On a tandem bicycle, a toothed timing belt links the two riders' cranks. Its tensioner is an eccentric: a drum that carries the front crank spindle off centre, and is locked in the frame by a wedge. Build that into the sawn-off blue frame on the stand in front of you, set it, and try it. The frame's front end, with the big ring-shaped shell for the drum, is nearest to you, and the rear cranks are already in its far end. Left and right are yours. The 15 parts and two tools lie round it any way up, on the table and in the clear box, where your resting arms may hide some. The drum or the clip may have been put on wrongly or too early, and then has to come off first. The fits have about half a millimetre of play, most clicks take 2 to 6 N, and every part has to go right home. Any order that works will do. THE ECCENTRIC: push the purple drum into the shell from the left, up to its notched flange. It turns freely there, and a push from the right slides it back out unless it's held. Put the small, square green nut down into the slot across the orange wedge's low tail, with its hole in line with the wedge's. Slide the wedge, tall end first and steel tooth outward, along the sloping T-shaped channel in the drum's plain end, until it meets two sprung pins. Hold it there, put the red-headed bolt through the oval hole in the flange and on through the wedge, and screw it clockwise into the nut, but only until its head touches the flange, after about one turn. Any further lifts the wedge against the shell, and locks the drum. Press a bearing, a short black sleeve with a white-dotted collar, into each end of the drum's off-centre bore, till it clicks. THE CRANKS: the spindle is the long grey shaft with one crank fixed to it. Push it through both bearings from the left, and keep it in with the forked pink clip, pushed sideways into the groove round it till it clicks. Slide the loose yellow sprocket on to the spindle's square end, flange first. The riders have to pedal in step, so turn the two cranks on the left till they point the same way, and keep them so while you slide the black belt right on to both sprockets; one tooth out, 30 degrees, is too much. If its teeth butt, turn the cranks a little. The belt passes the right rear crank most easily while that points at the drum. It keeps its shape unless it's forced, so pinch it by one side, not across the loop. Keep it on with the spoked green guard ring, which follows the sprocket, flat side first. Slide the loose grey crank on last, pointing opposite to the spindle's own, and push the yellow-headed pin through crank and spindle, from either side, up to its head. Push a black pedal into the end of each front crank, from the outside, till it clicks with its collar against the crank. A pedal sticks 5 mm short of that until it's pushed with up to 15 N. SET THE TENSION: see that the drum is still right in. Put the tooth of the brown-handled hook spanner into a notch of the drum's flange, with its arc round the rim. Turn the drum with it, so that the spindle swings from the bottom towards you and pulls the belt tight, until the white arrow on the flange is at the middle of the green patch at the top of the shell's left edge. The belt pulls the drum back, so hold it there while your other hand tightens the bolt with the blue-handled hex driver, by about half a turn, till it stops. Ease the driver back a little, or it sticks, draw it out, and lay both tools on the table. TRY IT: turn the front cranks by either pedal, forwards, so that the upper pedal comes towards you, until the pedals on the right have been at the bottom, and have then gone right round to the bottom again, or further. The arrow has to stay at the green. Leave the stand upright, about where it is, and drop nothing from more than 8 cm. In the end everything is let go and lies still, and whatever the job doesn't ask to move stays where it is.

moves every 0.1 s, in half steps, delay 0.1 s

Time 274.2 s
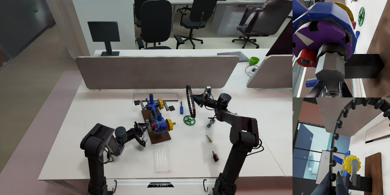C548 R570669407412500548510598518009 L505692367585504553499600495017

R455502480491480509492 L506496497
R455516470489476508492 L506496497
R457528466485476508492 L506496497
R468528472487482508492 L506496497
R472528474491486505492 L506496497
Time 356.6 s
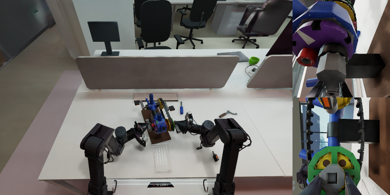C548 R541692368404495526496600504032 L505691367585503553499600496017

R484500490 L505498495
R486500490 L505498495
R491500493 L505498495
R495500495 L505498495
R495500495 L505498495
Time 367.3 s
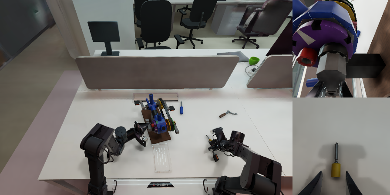C548 R604720351478578558594501533033 L505691367585503553499600496017

R500512512 L505498495
R500508512 L505498495
R503504508 L505498495
R505500503 L505498495
R502498502502502498467 L505498495
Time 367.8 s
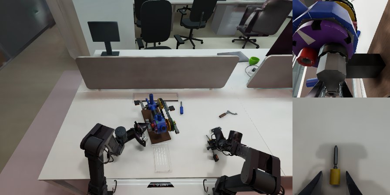C548 R604722353478578558594501533033 L505691367585503553499600496017

R502498502502502498467 L505498495
R502498502502502498481 L505498495
R502500502502500500488 L505498495
R502500502502500500488 L505498495
R502500502502500500488 L505498495
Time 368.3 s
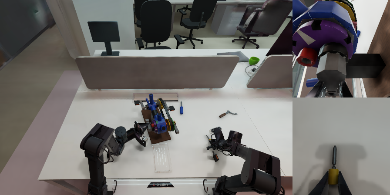C548 R604722353479578559595501532013 L505691367585503553499600496017

L505498495
L505498495
L505498495
L505498495
L505498495
L505498495
L505498495
L505498495
L505498495
L505498495
L505498495
L505498495
L505498495
R500472500 L505498495
R500448498 L505498495
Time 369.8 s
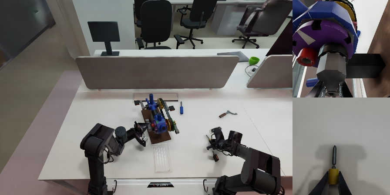C548 R604721353479578559595501532013 L505691367585503553499600496017

R505434503498502502490 L505498495
R507442503493506505490 L505498495
R504448512488512514490 L505498495
R503448520485516522490 L505498495
R494448527482520529490 L505498495
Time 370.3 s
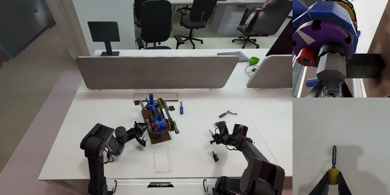C548 R605707356478578558596505528013 L505691367585503553499600496017

R484448529481520533490 L505498495
R474448528477520536490 L505498495
R466448529477520536490 L505498495
R459450526475520536490 L505498495
R457450525473520534490 L505498495
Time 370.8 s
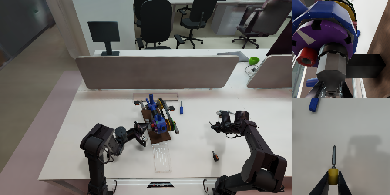C548 R602695365467579551594531511013 L505691367585503553499600496017

R453450521470518533490 L505498495
R450452517470518531490 L505498495
R447454514468518531490 L505498495
R447456512466518529490 L505498495
R445458508466518527490 L505498495
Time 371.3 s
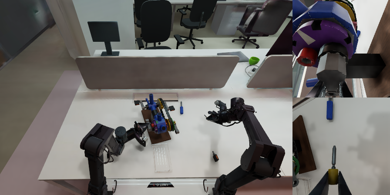C548 R591684372455580540584553490013 L505691367585503553499600496017

R442460504465516525490 L505498495
R441462501463516526490 L505498495
R441464499461518524490 L505498495
R443468494461518522490 L505498495
R442470492460518520490 L505498495
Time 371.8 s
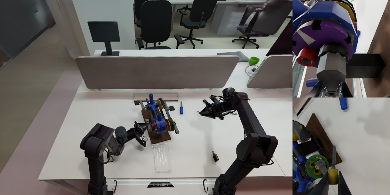C548 R578675374444579526571562465013 L505691367585503553499600496017

R442474490460518518490 L505498495
R442476490460518516490 L505498495
R444478488460518514490 L505498495
R445480486460520514490 L505498495
R445484484459520512490 L505498495
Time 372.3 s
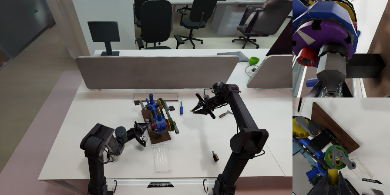C548 R565670374436576511557556440013 L505691367585503553499600496017

R445486484459520512490 L505498495
R447490482459520510490 L505498495
R449490481459522508490 L505498495
R448492479458522506490 L505498495
R448494479458522506490 L505498495
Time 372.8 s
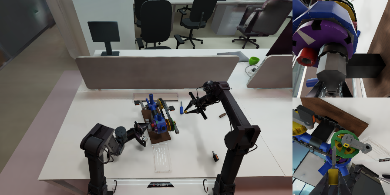C548 R553668372431573500542539418013 L505691367585503553499600496017

R452500477458522506490 L505498495
R454502476460520506490 L505498495
R471500484474514504490 L505498495
R478508485478510501490 L505498495
R482514485480510501490 L505498495
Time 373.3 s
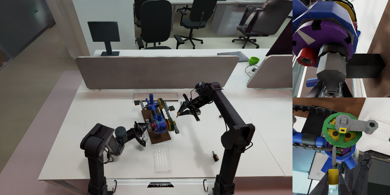C548 R543669368428569491529518406013 L505691367585503553499600496017

R484510484484508500490 L505498495
R491510491492504501490 L505498495
R497508496 L505498495
R497510496 L505498495
R497510496 L505498495
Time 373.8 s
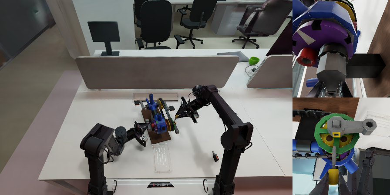C548 R541673367427568488525510404013 L505691367585503553499600496017

R497508496 L505498495
R497508496 L505498495
R499508496 L505498495
R499502494 L505498495
R499494494 L505498495
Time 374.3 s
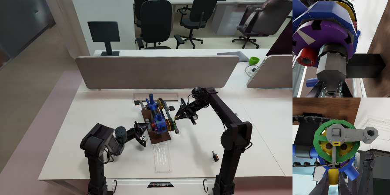C548 R541677367427568488525510404013 L505691367585503553499600496017

R499492494 L505498495
R499492494 L505498495
R499492494 L505498495
R499492494 L505498495
R499494494 L505498495
R499496496 L505498495
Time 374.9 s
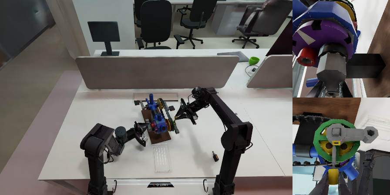C548 R541676367427568488525511404013 L505691367585503553499600496017

L505498495
L505498495
L505498495
L505498495
L505498495
R498504500 L505498495
R498508498498500498490 L505498495
R498512500 L505498495
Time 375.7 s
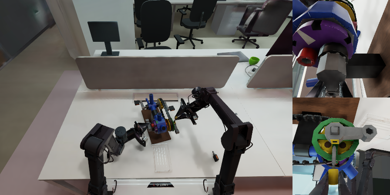C548 R541676366427568488525510404013 L505691367585503553499600496017

R500512502 L505498495
R502514502 L505498495
R502514502 L505498495
R503518504 L505498495
R503520504 L505498495
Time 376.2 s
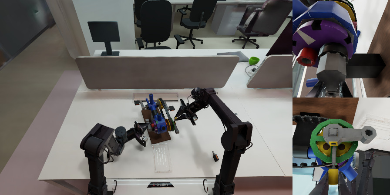C548 R540677366427568487525509404013 L505691367585503553499600496017

R503520504 L505498495
R503522504499500496490 L505498495
R503526504 L505498495
R503524504 L505498495
R502520502 L505498495
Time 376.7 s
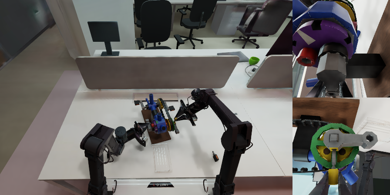C548 R541680366427568488525509404013 L505691367585503553499600496017

R502516502 L505498495
R502514502 L505498495
R502514502 L505498495
R502514502 L505498495
R502512502 L505498495
R502508500 L505498495
R504506499 L505498495
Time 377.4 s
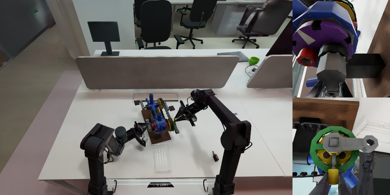C548 R541681367428568487525509404013 L505691367585503553499600496017

R504504499 L505498495
L505498495
L505498495
L505498495
L505498495
R502512502499500496490 L505498495
R504522501 L505498495
R504524501 L505498495
R502522502499500496490 L505498495
R505520503 L505498495
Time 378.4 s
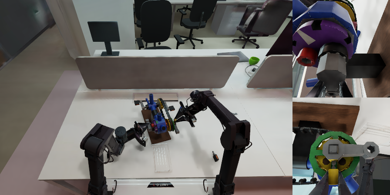C548 R541684367428568487525509404013 L505691367585503553499600496017

R504520501 L505498495
R504518501499500494490 L505498495
R504518501 L505498495
R506524501499500494490 L505498495
R506522501499500494490 L505498495
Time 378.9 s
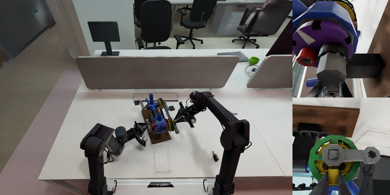C548 R541686367428568487525509404013 L505691367585503553499600496017

R506516501499500494490 L505498495
R506514501499500494490 L505498495
R506514501499500494490 L505498495
R506514501499500494490 L505498495
R506514501499500494490 L505498495
R506514501499500494490 L505498495
R506512501499500494490 L505498495
R506512501499500494490 L505498495
R506512501499500494490 L505498495
R506512501499500494490 L505498495
R506512501499500494490 L505498495
R506512501499500494490 L505498495
R506514501499500494490 L505498495
R504506499499500496490 L505498495
R500500500500500500490 L505498495
R500500500500500500514 L505498495
R500502500500500500512 L505498495
R500500500500500500509 L505498495
R494490499 L505498495
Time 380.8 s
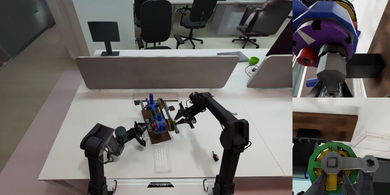C548 R542689367431571487526508404024 L505691367585503553499600496017

R494490499 L505498495
R494490501 L505498495
R507478503 L505498495
R519466503 L505498495
R529454506 L505498495
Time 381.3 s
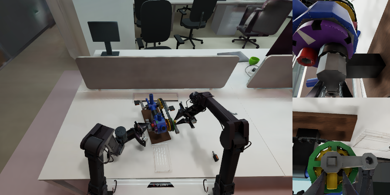C548 R543688367431571487526507404024 L505691367585503553499600496017

R535450507 L505498495
R521466503 L505498495
R504482497 L505498495
R494490499 L505498495
R492490501 L505498495
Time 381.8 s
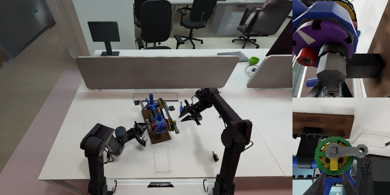C548 R549682368431571487525507404024 L505691367585503553499600496017

R492490501 L505498495
R492488501 L505498495
R494490501 L505498495
R496492501 L505498495
R498496500 L505498495
L505498495
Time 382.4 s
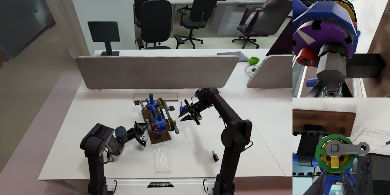C548 R548681368429569487526508404024 L505691367585503553499600496017

L505498495
L505498495
L505498495
L503498495506502501490
L504496497510502503490
L502496498513502504490
L502496500515502504490
L503496495511502504490
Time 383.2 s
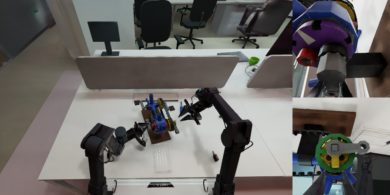C548 R548681369429569487525508404024 L505691367585502553498600500017

L505496491507504503490
L505498491
L505500491
L505500491
L505500491
L505500491
L505498491
L505500491
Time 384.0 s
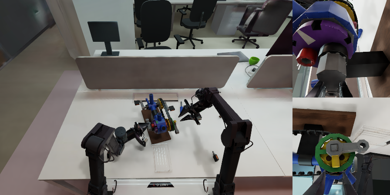C548 R548681369429569487525508404024 L505690367585501553497600503017

L505500491
L505500491
L505500491
L505500493
L505500493
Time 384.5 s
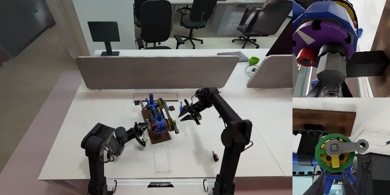C548 R548681369429569487525508404024 L505690367584501554496600504017

L505500493
L505500493
L505500493
L505500493
L503500493
L503504493489502496490
L503506495477502493490
L503510495468502491490
L503510495464502491490
L504506497477502493490
L504504497487502496490
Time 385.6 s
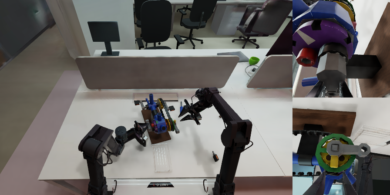C548 R548681369429569487525508404024 L506692367584507554500599487017

hold
hold
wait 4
R512488510506500499514 L504500499496502499514
R526476523512500500514 L502500500496502499509
R536474535522496497509 L486500490498502498507
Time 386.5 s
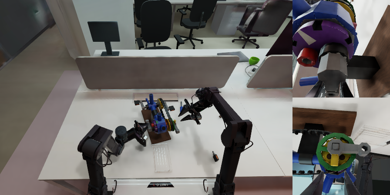C548 R549679369429569488526511404033 L506691366584506553501599486023

R539484543527492494500 L469514480
R539498545530488487500 L451512471496500503500
R539504543534484483500 L441512470
R536510541533482479500 L455512484499496504500
R534514539533480477500 L473514496497496505500
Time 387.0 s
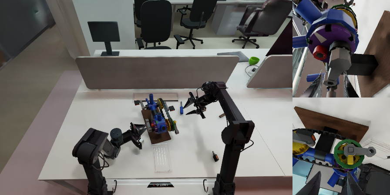C548 R557675379433574500533530411037 L501686360587501549503600491028

R530520540533478475500 L473552520481482509500
R530524540532478473500 L468574529470476513500
R528526540530478471500 L466576531470476513500
R524524541530478471500 L466576531470474513500
R523526543528476472500 L472566526473478510500
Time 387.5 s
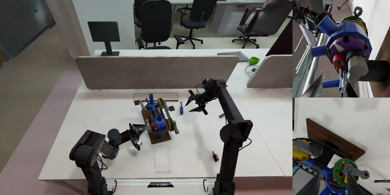C548 R562678386446584508553542426037 L501683358589498546504600496027

R523526543528476470500 L481546519481484507500
R523528543528476468500 L488532512486490504500
R519528544528476468500 L493520507492496503500
R519528548528476468500 L496512503
R519530550526476468500 L498506502
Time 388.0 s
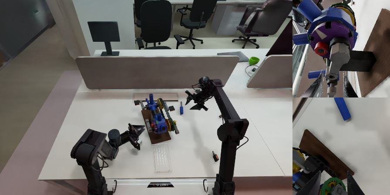C548 R566683394461591516574541447037 L498690361585505552501599488027

R518530552523476466500
R516530552523476466500
R514534553523476466500
R514536555523478466500
R511546559523478464500
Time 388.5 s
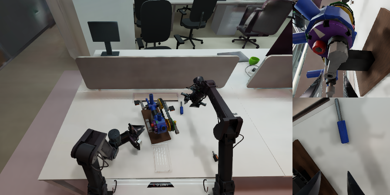C548 R568689403478594525590529469037 L498690361585506553501599487027

R509554561521478463500
R506558558516482469500
R507554547513488478500
R506544540510494484500
R505534536510496486500
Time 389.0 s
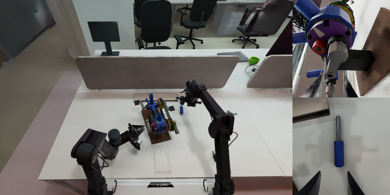C548 R568701412491594532598514485037 L498690361585506553501599487027

R505522523507498491500
R505516519505500493500
R507518519505502495500
R507522519503502495500
R507520517503502495500
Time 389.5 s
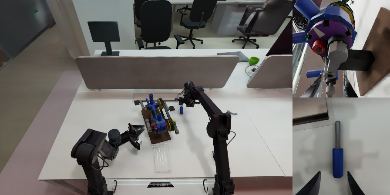C548 R568706415494594534598511487037 L498690361585506553501599487027

R507518517
R507514519505502495500
R507516519505502495500
R506512515505502495500
R508508511
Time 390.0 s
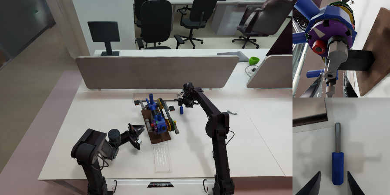C548 R567710417494594534599511487037 L498690361585506552501599487027

R508504511
R508504511
R508504511
R508502511
R505502507
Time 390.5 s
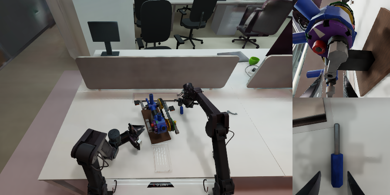C548 R568710418495594535599510487037 L498690361585506552501599487027

R503500506
R503498504
hold
hold
R501518506
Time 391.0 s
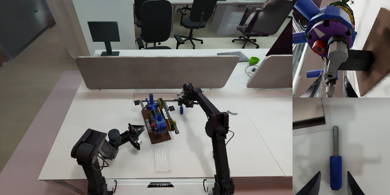C548 R568710418496593536599509487037 L498690361585506552501599487027

R500530512
R500536512
R501524510
R499516510
R499516508
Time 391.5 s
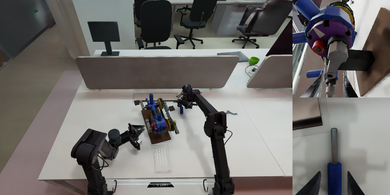C548 R568716420496593535599509486037 L498690361585506552501599487027

R499514506
R499512506
R499512508
R499514508
R501510504
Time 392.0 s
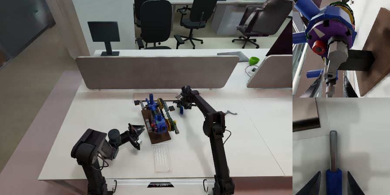C548 R568720422496593535599509486037 L498690361585506552501599487027

R500504502
hold
R500500500500498502463
R500500500498498502463
R500500498498500502476
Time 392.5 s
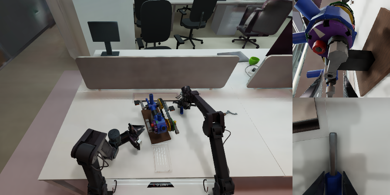C548 R568721423496593536599509487024 L498690361585506552501599487027

R499502496498500500478
R499502496498500500478
R499500496498500500478
R499500496
R499500496
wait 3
